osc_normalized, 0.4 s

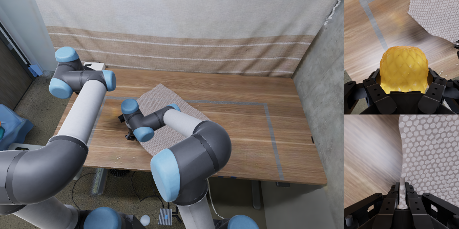R 445 210 39, 0 0 -100, 67 -74 0, 9. L 520 424 245, 0 0 -100, -42 -91 0, 73. Camera -88 -5 1046, 57 3 -82, 5 -100 0

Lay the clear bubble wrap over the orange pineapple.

[0.002, 0.001, 0.145, 0.000, 0.000, 0.000, 1.00, 0.000, 0.000, 0.000, 0.000, 0.000, 0.000, 0.22]
